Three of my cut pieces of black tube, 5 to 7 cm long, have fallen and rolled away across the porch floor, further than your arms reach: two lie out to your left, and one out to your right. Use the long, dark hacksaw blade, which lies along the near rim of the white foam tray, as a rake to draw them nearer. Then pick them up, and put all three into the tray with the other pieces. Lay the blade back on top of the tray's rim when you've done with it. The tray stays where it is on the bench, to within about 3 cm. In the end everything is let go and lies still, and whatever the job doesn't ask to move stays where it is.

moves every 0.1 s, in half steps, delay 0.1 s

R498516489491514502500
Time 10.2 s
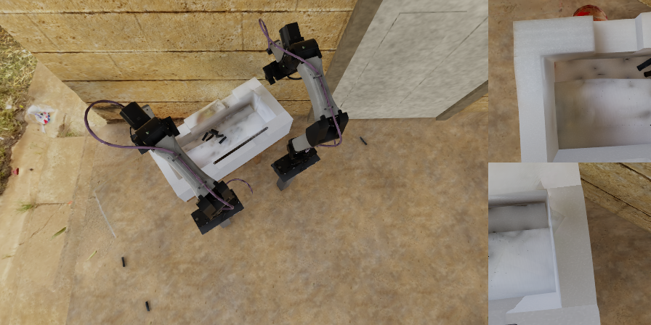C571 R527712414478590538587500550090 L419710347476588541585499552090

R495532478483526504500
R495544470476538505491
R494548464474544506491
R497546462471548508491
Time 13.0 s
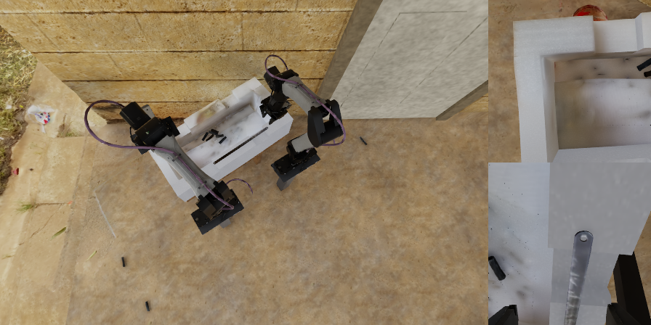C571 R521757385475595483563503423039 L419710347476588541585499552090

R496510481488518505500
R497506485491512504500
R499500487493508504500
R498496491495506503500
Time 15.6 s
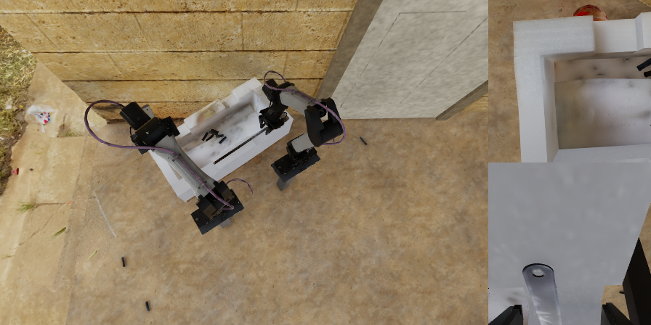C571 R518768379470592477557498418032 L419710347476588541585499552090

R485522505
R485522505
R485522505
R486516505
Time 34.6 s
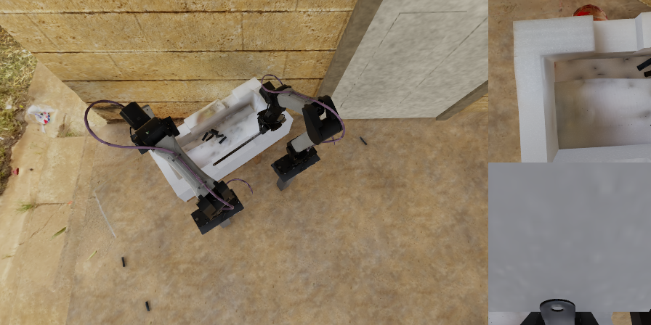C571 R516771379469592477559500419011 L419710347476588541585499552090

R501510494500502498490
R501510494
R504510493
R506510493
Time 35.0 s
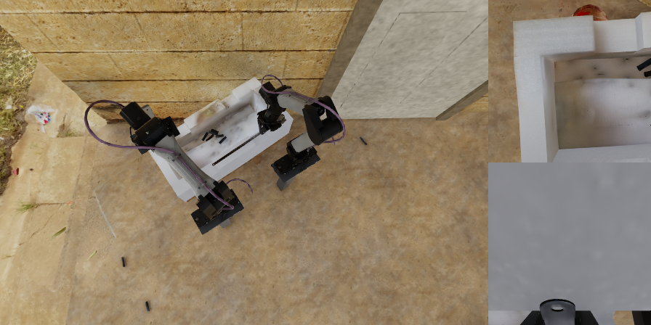C571 R516771378469592478558500418011 L419710347476588541585499552090

R506510493
R505510495
R506510493
R506510493
R506510493
R505510495
R506510493
R505510495
R505510495
R505510495
R513476499
R519442505
R544418521
R563404536505498497490
R584428535503496495490
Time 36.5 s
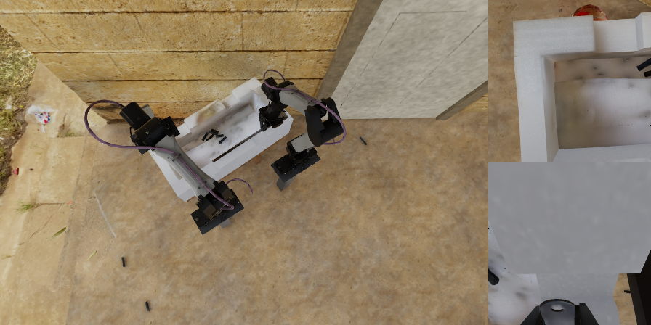C571 R519762383467593481555502416011 L419710347476588541585499552090

R592452520498490491490
R593468516496488491490
R568476508498486493490
R567478514499484494490
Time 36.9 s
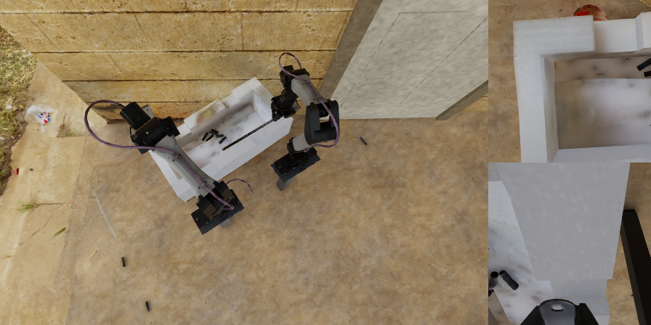C571 R532757389470593482553501415011 L419710347476588541585499552090

R572478519501486494490
R585476531501490494490
R569480523501488494490
R567480520499486496490
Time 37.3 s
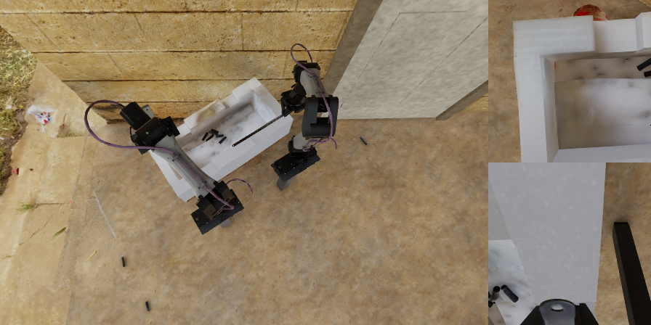C571 R543755394471594483553501415011 L419710347476588541585499552090

R569478521499488496490
R584476528499490496490
R567478520501490496490
R566478518499490496490
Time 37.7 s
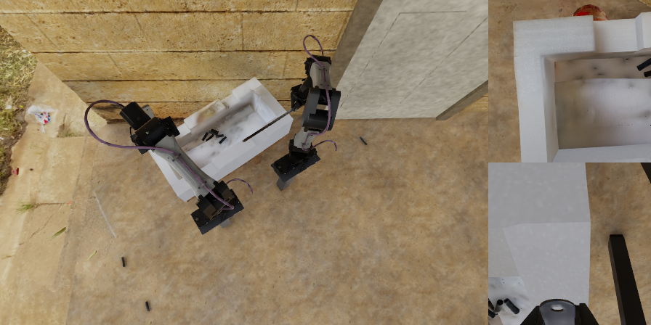C571 R554754400473595484554501416011 L419710347476588541585499552090

R568478518499490496490
R582476528499492496490
R566480518499492496490
R564482515499490496490
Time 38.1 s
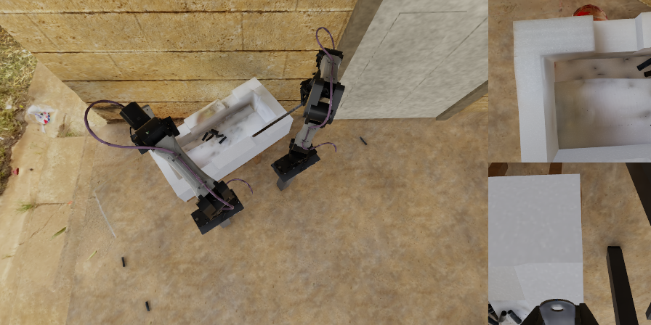C571 R564752406475596485555501416011 L419710347476588541585499552090

R569482514497492495490
R583480524499494496490
R568482518499494496490
R567486512499492494490
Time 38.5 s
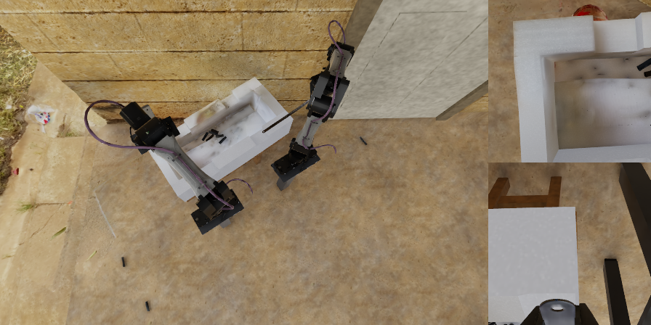C571 R575750411477596487555501416011 L419710347476588541585499552090

R569490510499492494490
R585492516500494492490
R569494510499496494490
R570500508500494492490
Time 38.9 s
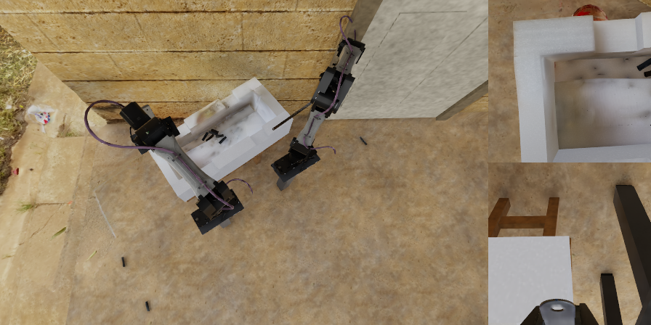C571 R586750415480597488555501417011 L419710347476588541585499552090

R574504507502494490490
R591508514505494487490
R577506512505496487490
R577512512508494485490
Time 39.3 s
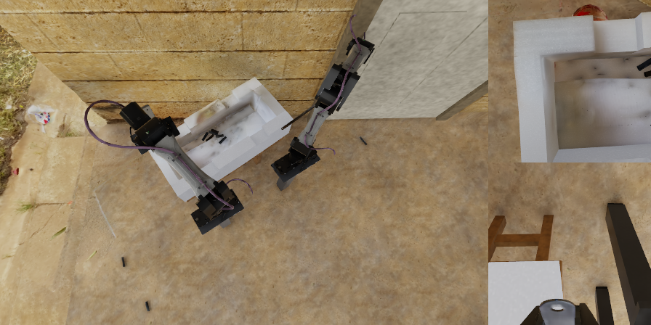C571 R596752417484598490555500417011 L419710347476588541585499552090

R582518511510494482490
R596526513513496480490
R584520510510496482490
R582528509511496480490
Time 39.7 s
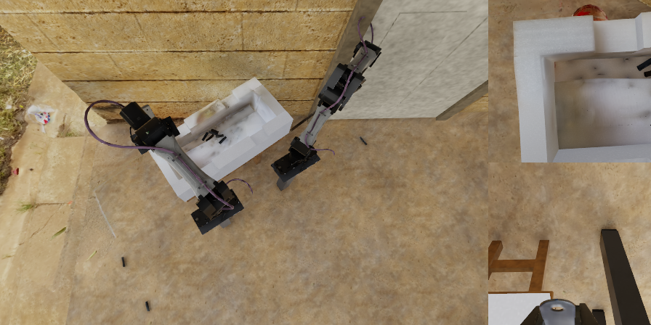C571 R607756418490599494555501417011 L419710347476588541585499552090

R584534508511494478490
R594544504514496475490
R577540498509496480490
R577544496511496478490
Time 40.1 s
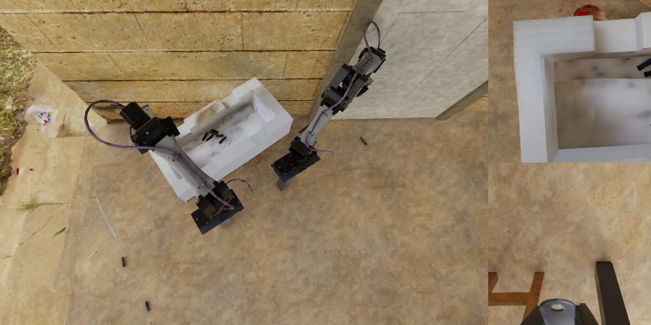C571 R617762418499600500555501417011 L419710347476588541585499552090

R579546498514496475490
R588556494517496473490
R579540496514496475490
R582538501515496471490
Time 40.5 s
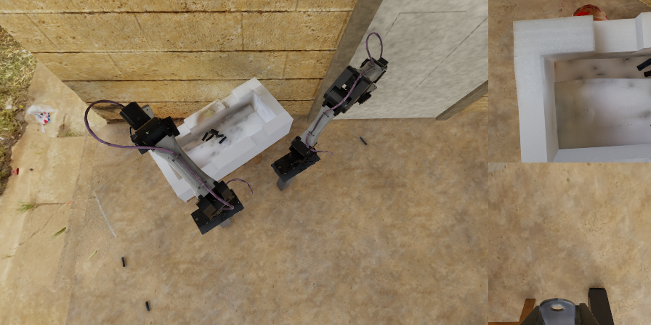C571 R625770415506600505555501417011 L419710347476588541585499552090

R582546499518496469490
R584558491518496469490
R576544493515498473490
R582542499517498471490
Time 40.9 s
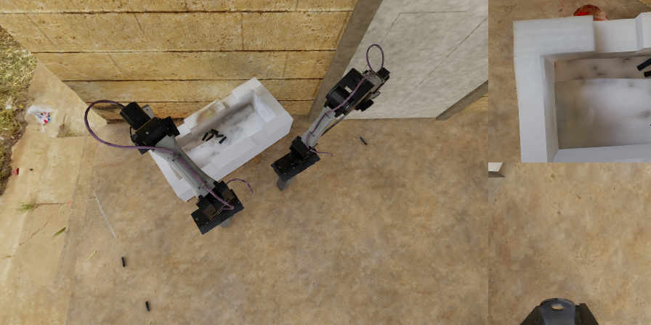C571 R632779413515598511555501417011 L419710347476588541585499552090

R586542502518496467490
R590554495520496466490
R576542493515498471490
R581538497518498469490
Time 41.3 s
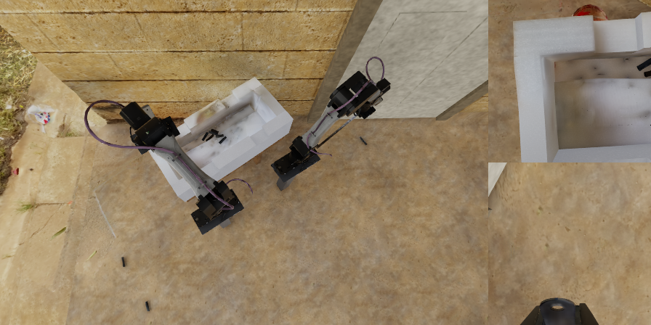C571 R640789410525595517555500416011 L419710347476588541585499552090

R588534502520496466490
R593544498523496464490
R577536498520496470490
R578534500520496470490
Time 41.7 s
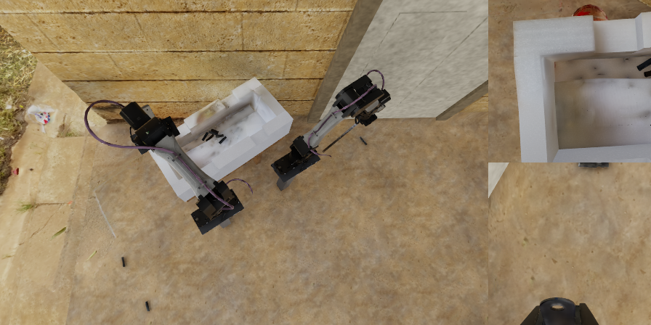C571 R648798407535591522554500416011 L419710347476588541585499552090

R583530505523494464490
R590536501523496462490
R575530495520496470490
R570520500518496469490
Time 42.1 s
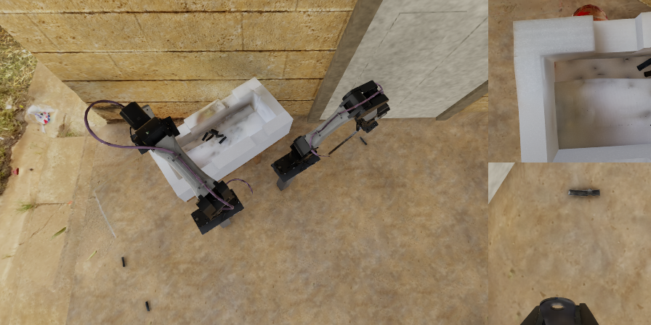C571 R656807405543586528554501416011 L419710347476588541585499552090

R567506506518496469490
R564504507517496471490
R557504501514496475490
R555500503514496477490
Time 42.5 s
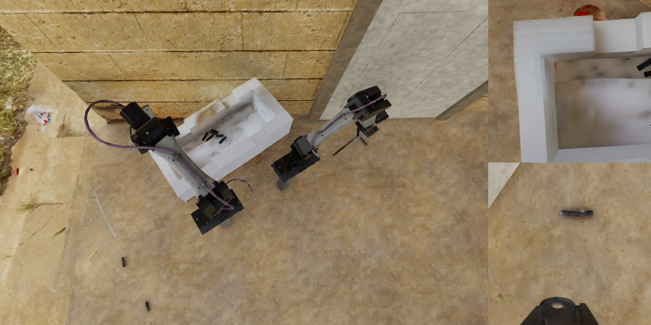C571 R661812404549581533554501416011 L419710347476588541585499552090

R554492505511496478490
R552488508511496478490
R550486506511496480490
R549490503509498480490
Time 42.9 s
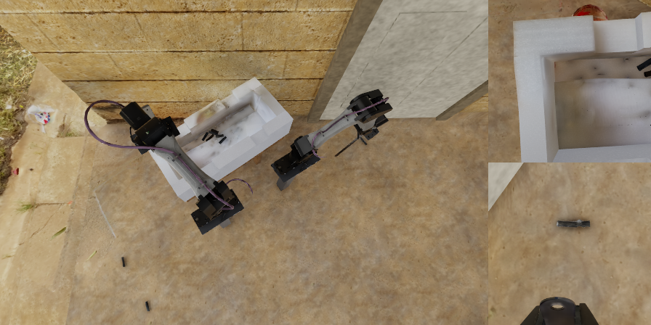C571 R664814404552577536555501416011 L419710347476588541585499552090

R545494502509498481490
R540490503508498483490
R536486504508498485490
R536480504506498485490
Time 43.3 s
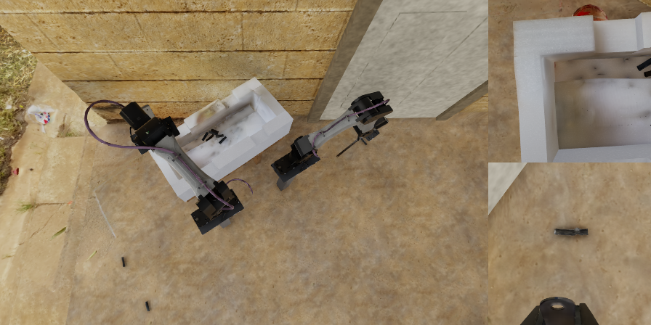C571 R665816404554576537555502416011 L419710347476588541585499552090

R534480504506498485490
R532482504505498487490
R531484501505498487490
R524486502504498491490
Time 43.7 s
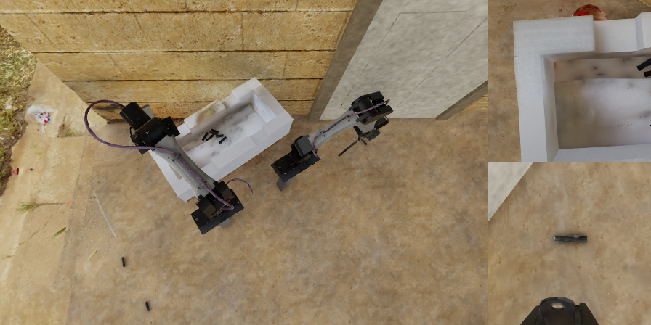C571 R667815404556574538555501417011 L419710347476588541585499552090

R516490502502498492490
R505494503
hold
hold
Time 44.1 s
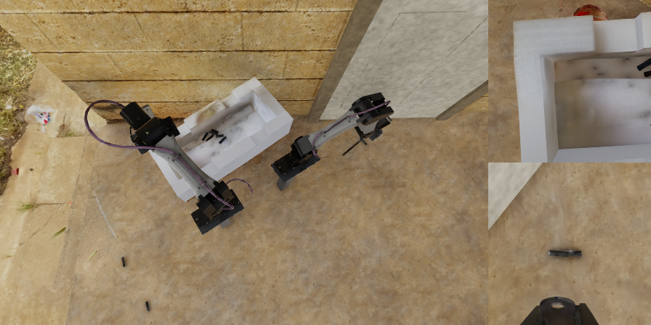C571 R670813404559571539556500417011 L419710347476588541585499552090

R498504500
R496504499
R498502500
R498500500
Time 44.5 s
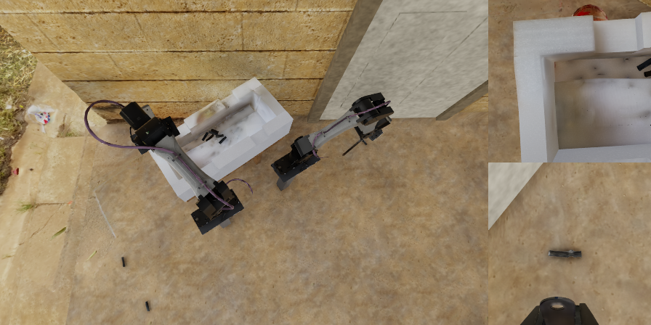C571 R670813404558571539556500417011 L419710347476588541585499552090

hold
R517494523504500491490
R538488546507500481490
R549484555508502475490
R556484567509502469490
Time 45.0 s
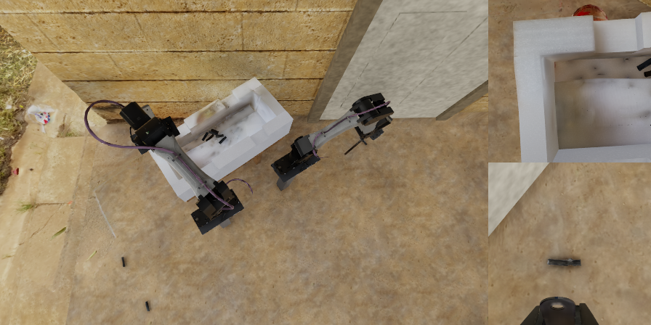C571 R674814408562567541557498418011 L419710347476588541585499552090

R559486570512504468490
R559490561511506470490
R558496559512506468490
R560500560512506466490
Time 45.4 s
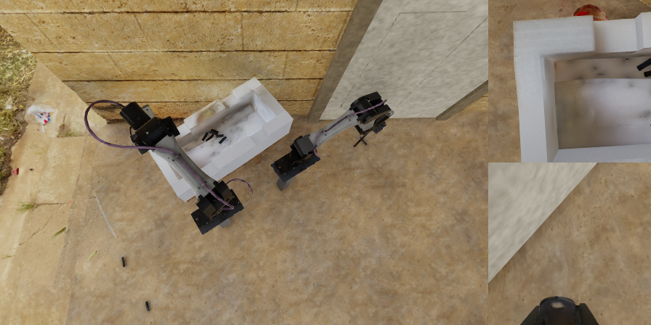C571 R681814419570556546558494419011 L419710347476588541585499552090

R556502557512508468490
R554508556512506468490
R554512556512506468490
R553510552511506470490
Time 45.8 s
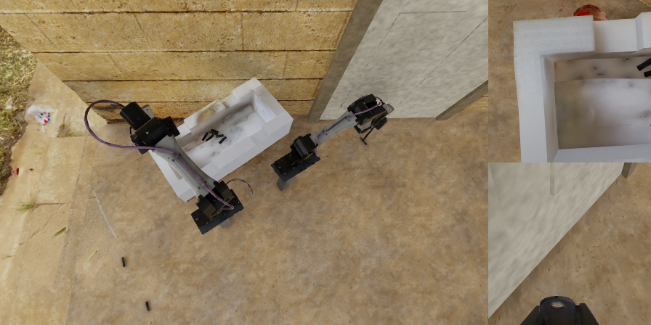C571 R690819429577542548557489419011 L419710347476588541585499552090

R548518548511506472490
R541520545508506473490
R538518540508506475490
R527514531505506481490
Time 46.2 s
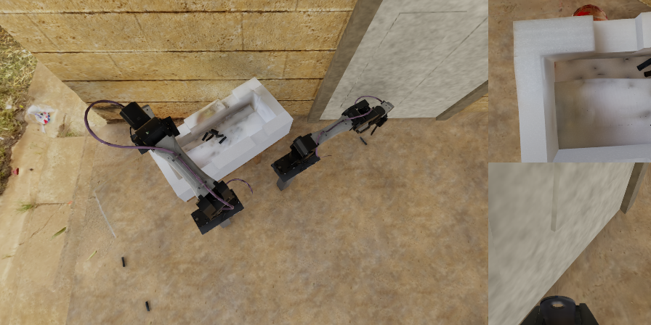C571 R697824436582528550555486418011 L419710347476588541585499552090

R507504512500506490490
R492498498497506497490
R486496490496506501490
R486484490
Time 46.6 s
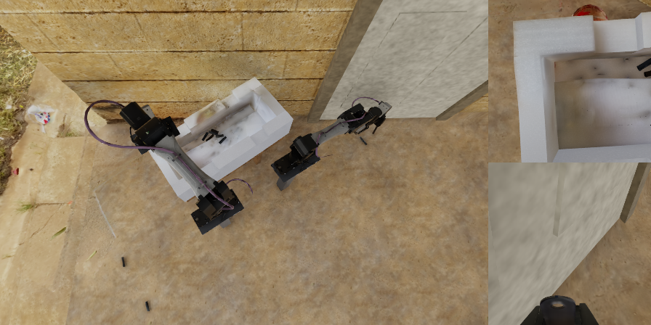C571 R696829436582527550555485418011 L419710347476588541585499552090

R495468497498504500490
R495468497
R497468497
R497468497500504500490
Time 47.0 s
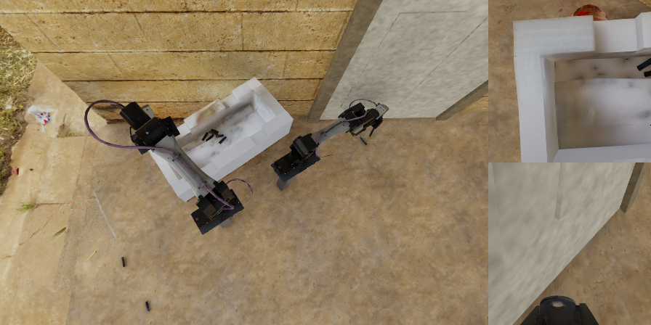C571 R693829435582529549555484418011 L419710347476588541585499552090

R500468500
R503468503
R509468504
R509468504
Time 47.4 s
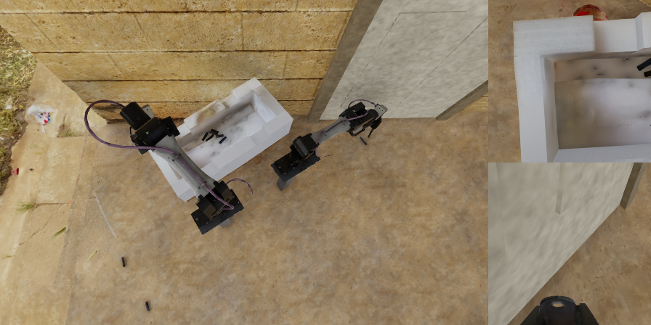C571 R692829434582529549555484418011 L419710347476588541585499552090

R511468507
R511468507
R511468507
R511470507
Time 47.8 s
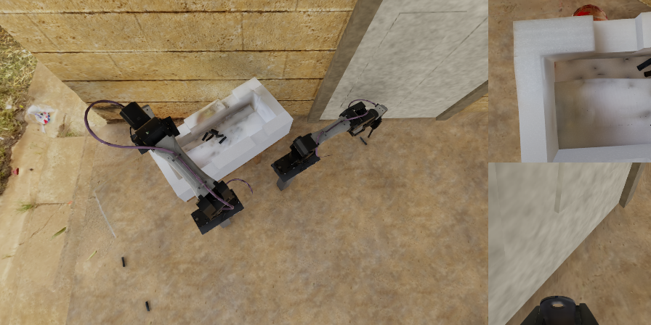C571 R692828434582530548554484417011 L419710347476588541585499552090

R507480506
R503492503
R498504500
R498506500
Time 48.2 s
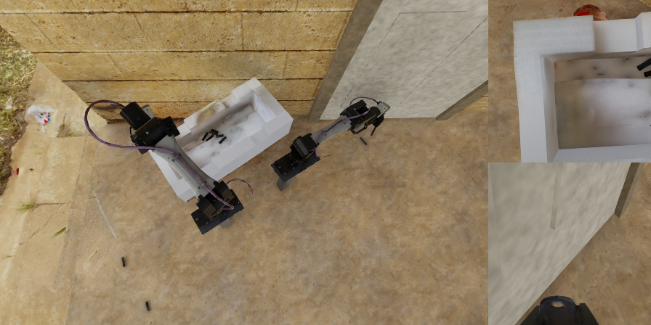C571 R693824435583528548553484417011 L419710347476588541585499552090

R498506500
R498506500
R498506500
R498506500
R498506500
R498504500
R498506500
R498506500
R487512493497500503490
R477520486
R466526478494500507490
R466516478
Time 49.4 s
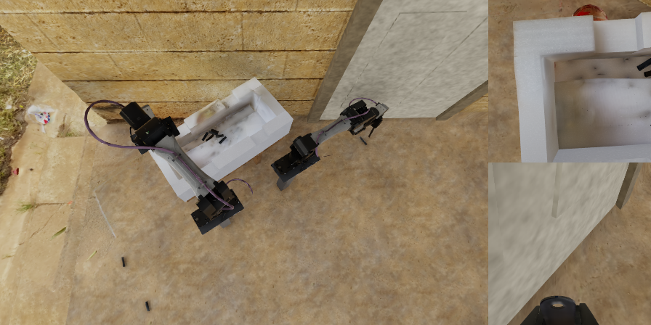C571 R690829433582532547554484417011 L419710347476588541585499552090

R468496478498500501490
R463498475
R454498468495500505490
R451498466494500507490
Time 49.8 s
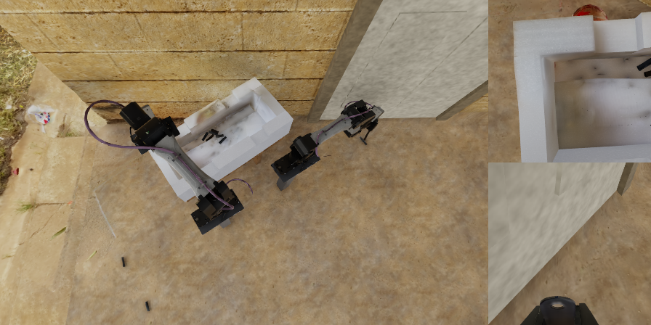C571 R684829429582534547554484417011 L419710347476588541585499552090

R443498462494500507490
R442498459494500507490
R440498459494500507490
R440498459494500507490
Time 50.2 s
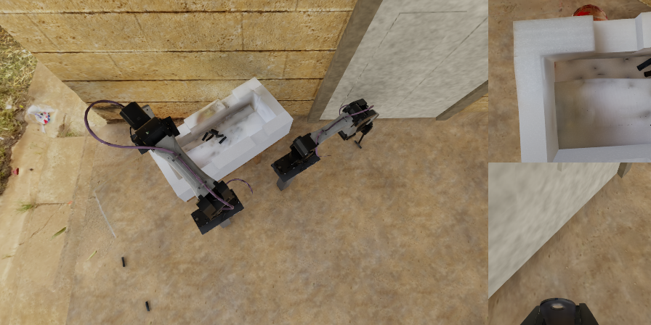C571 R674829423580539546555484418011 L419710347476588541585499552090

R442500459494500507490
R442500459495500505490
R440500459495500505490
R438500457494500507490
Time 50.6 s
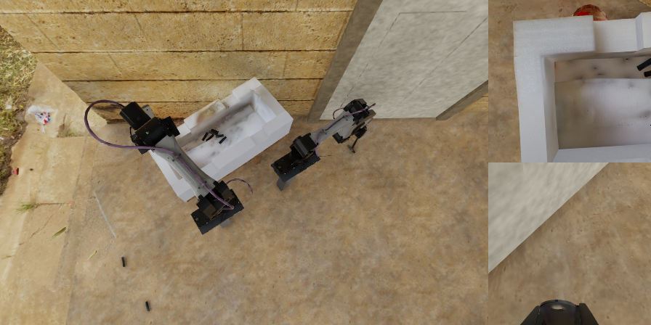C571 R664829417578543545555484418011 L419710347476588541585499552090

R438500457494500507490
R440502457494500507490
R453486464497500505490
R461470472
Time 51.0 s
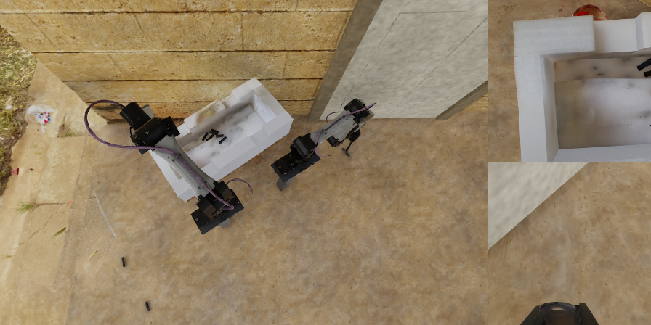C571 R654830411577547544556484419011 L419710347476588541585499552090

R484444480496502509490
R505420487497506512490
R522424487494510523490
R521448480492514535490
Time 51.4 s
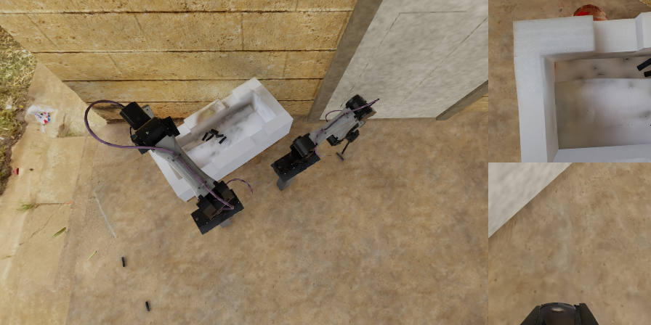C571 R653818410574552542556486418011 L419710347476588541585499552090

R507490461486518552490
R493520445479520563490
R487528443478520567490
R486522445478518567490
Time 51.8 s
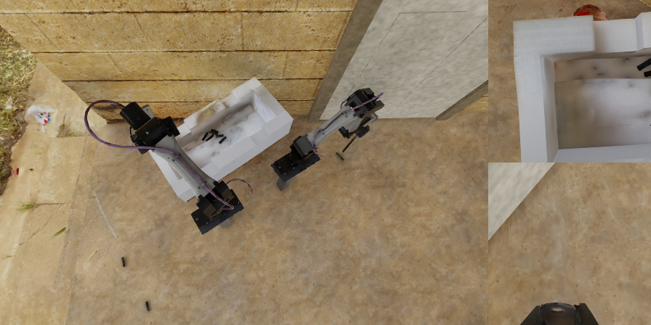C571 R658813406566568533551492414011 L419710347476588541585499552090

R484514447480518567490
R480510446480518567490
R471514456485514554490
R463518466491508539490
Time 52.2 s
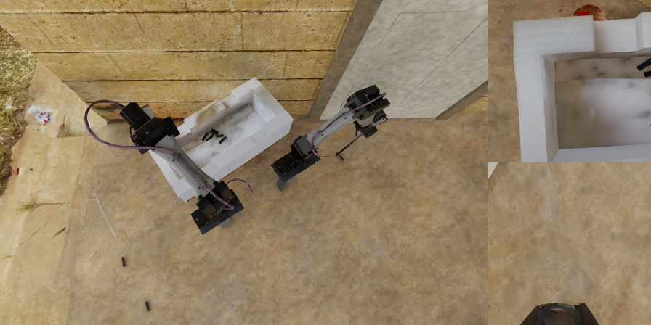C571 R662811402550584522544497410011 L419710347476588541585499552090

R459520476493502527490
R469514482498500518490
R482504488500500510490
R490500491501500506490
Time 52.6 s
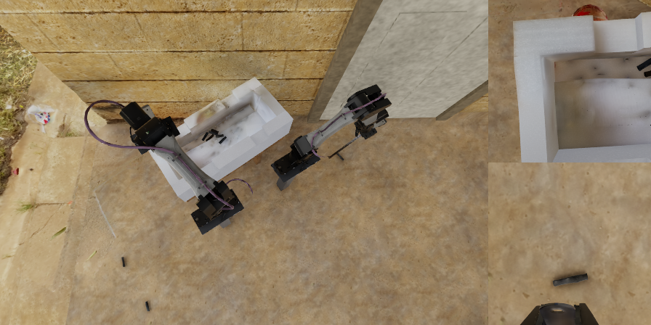C571 R657814400542589519543499410011 L419710347476588541585499552090

R494498492
R497496495
R499496498
hold
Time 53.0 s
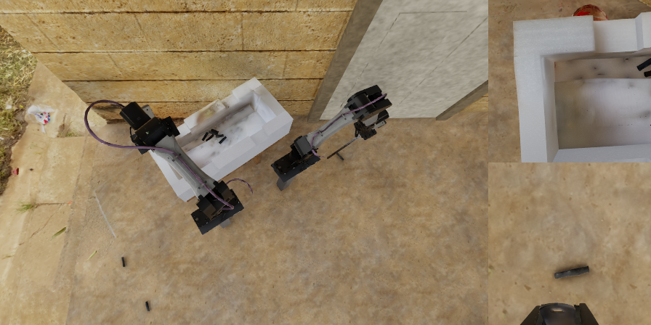C571 R656814399540590519543500410011 L419710347476588541585499552090

hold
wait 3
R466470506493496511490
R429438514489494522490
R401410519484490531490
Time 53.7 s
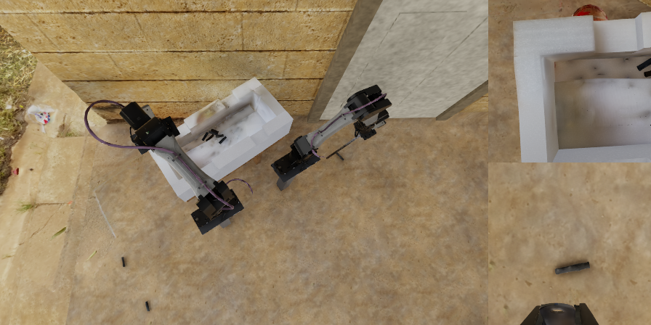C571 R653810398537591518543500410011 L419710347476588541585499552090

R385404526481488537490
R368416518477488544490
R361428506472490549490
R361424504472492549490
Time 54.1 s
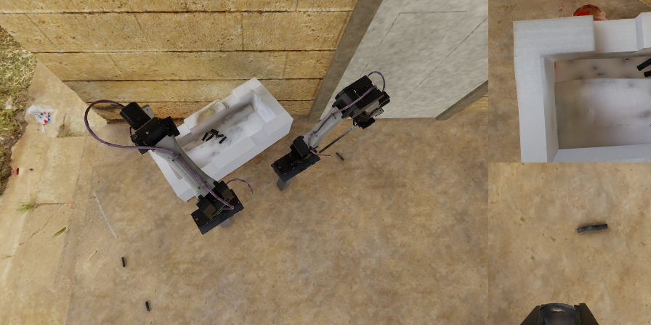C571 R638793404522596514550501413011 L419710347476588541585499552090

R363416504472492549490
R363410504472492547490
R361408504472490549490
R358408499472490549490
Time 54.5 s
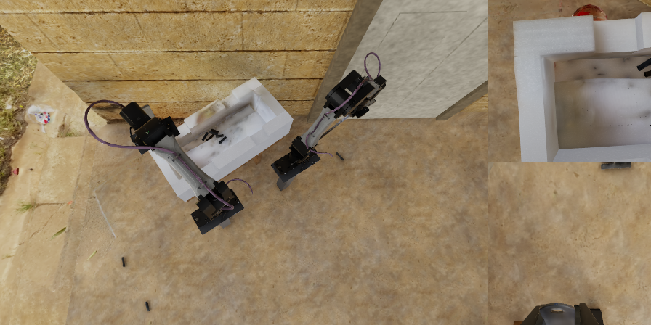C571 R621778409504600506555503417011 L419710347476588541585499552090

R357406497472492549490
R351408487470492548490
R348410482470494546490
R358424474472496541490
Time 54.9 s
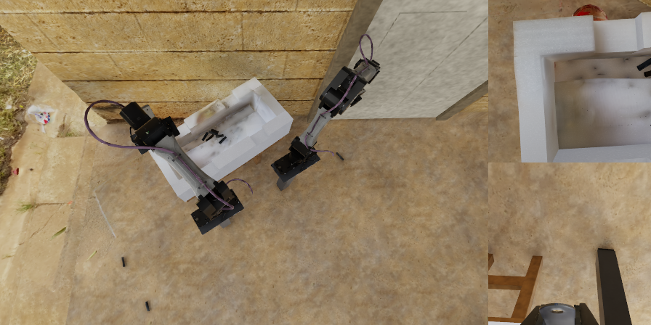C571 R603764412486599497560506420011 L419710347476588541585499552090

R372436469475498535490
R387446467477498529490
R416460472480500522490
R417466470481500520490
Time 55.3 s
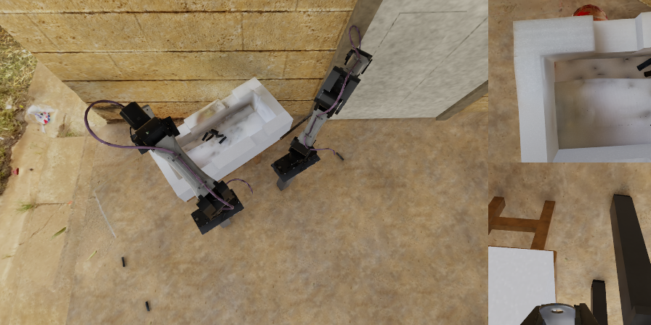C571 R587756410474596489561508421011 L419710347476588541585499552090

R411470466481500518490
R400468464481500520490
R416474465483500519490
R417480462482502516490
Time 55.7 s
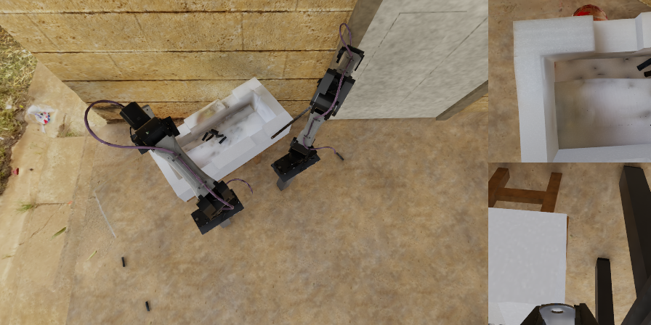C571 R575752408469594486562509422011 L419710347476588541585499552090

R414486455482502514490
R401486450480502514490
R421484459483502512490
R424490457483504510490
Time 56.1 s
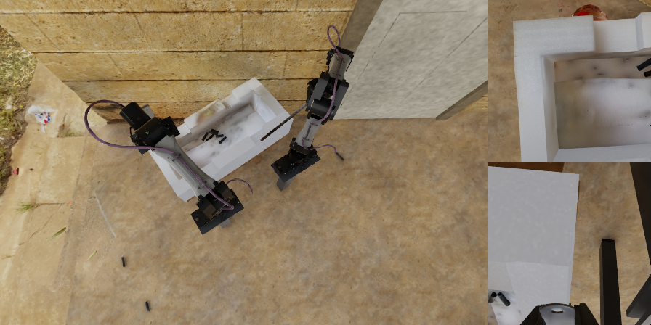C571 R564750403466592483562509422011 L419710347476588541585499552090

R423496453481504510490
R409500443481504510490
R429496460486504507490
R433500461488506505490
